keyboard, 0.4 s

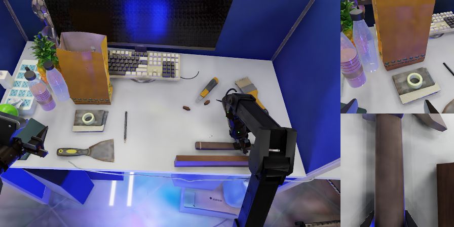R 368 830 363, 43 88 -23, 1 -26 -97, 27. L -326 645 314, 27 34 90, 96 0 -28, 61. Camera 846, 9 86 51, 99 -10 0

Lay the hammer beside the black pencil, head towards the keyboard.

R> a4 r20 w4 q1 x27 L> x1
